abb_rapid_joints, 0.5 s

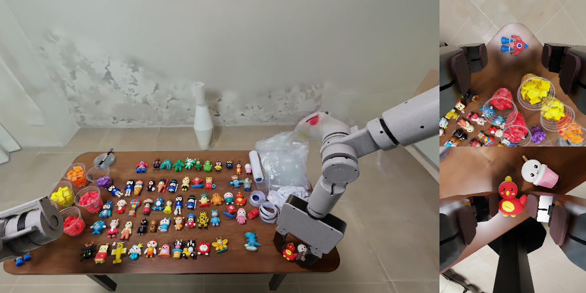R joints 22 92 -55 -95 120 38 106, 340 -242 27, 0 0 -100, -62 -79 0, 50. L joints -129 -80 69 -103 19 143 -98, 357 703 134, -7 7 -99, 72 70 0, 100. Torso joints 314. Base. Camera 60 1 801, 73 0 -68, 0 -100 -1
T_ROB_R: MoveAbsJ [22.0,91.5,-54.6,-94.6,120.3,37.6,105.9], vmax, fine, tool0;
T_ROB_R: g_MoveTo 49.9;
T_ROB_L: MoveAbsJ [-128.8,-79.9,68.7,-102.7,19.0,142.6,-98.0], vmax, fine, tool0;
T_ROB_L: g_MoveTo 100.0;
Set_torso [314.1];
Set_base [0.0,0.0,0.0];

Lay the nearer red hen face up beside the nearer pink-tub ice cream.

T_ROB_R: MoveAbsJ [20.4,92.4,-55.4,-93.9,119.5,36.6,106.6], vmax, fine, tool0;
T_ROB_R: g_MoveTo 49.5;
